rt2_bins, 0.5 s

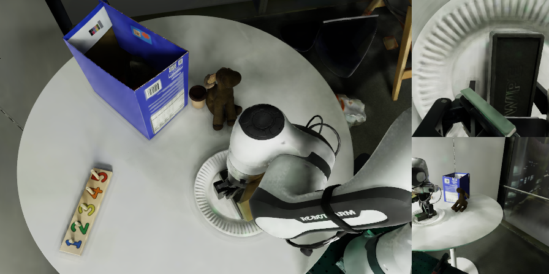R 345 154 17, 0 0 -100, 25 97 0, 71. Camera 213 383 798, 34 -29 -89, -64 -77 1

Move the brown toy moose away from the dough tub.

0 128 128 128 128 128 128 50
